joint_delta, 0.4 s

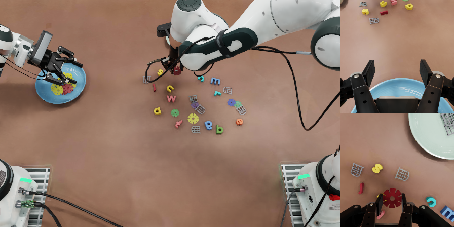R joints 29 33 19 -110 -14 144 35, 433 -45 82, 3 7 -100, 35 -93 -6, 39. L joints 58 35 -57 -141 -42 138 142, 404 326 102, -17 -82 -55, -98 22 -3, 70. Camera -214 -5 1083, 42 -1 -91, -2 -100 0

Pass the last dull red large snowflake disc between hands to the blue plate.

R529488520529566504616461 L462519453506433513480501
